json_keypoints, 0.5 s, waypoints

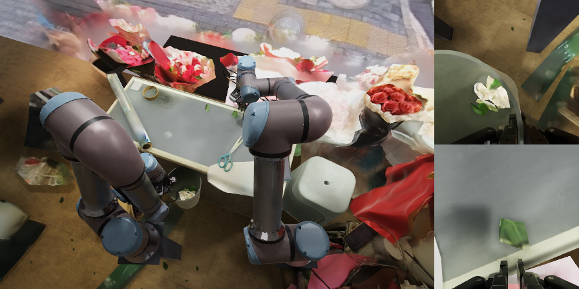R 671 -116 18, 0 0 -100, 67 74 0, 13. L 261 251 -76, 0 -7 -100, -18 98 -7, 5. Camera -81 -23 1033, 46 3 -89, 2 -100 -2
{"right": {"points": [671.0, -115.7, 137.6, 659.8, -128.0, 17.6, 682.1, -103.2, 17.6]}, "left": {"points": [260.3, 259.0, 43.6, 258.5, 263.2, -77.0, 263.1, 238.2, -75.2]}}

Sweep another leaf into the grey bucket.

{"right": {"points": [636.3, -83.7, 136.5, 624.7, -96.4, 16.5, 647.6, -70.9, 16.5]}, "left": {"points": [260.3, 259.1, 43.6, 258.9, 260.8, -76.8, 262.6, 240.6, -75.4]}}
